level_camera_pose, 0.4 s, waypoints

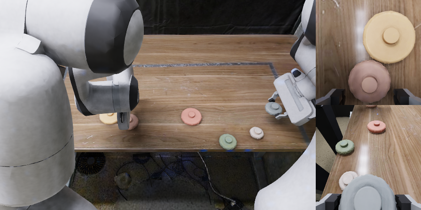R 442 676 517, -57 82 -1, -2 0 100, 62. L -120 719 519, 0 100 -1, -1 1 100, 58. Camera 781, 0 79 62, 100 0 0
R611669379443582499498500600062 L470680380500600499499501600058

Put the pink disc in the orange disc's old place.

R611669379443582499498500600020 L470688380501600500499500600058
